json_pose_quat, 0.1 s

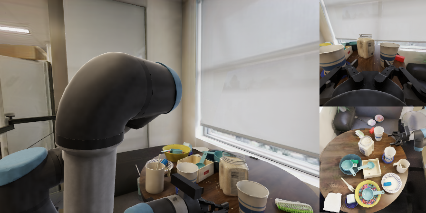R 526 -197 72, 97 16 -19, 16 -99 -1, 85. Camera 161 -549 409, 44 89 -8, 90 -44 -1
{"arm": {"position": [0.526, -0.197, 0.072], "rotation": [0.056, -0.767, -0.061, -0.636], "gripper": 0.085}}

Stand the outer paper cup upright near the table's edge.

{"arm": {"position": [0.552, -0.252, 0.070], "rotation": [0.019, -0.774, -0.019, -0.632]}}
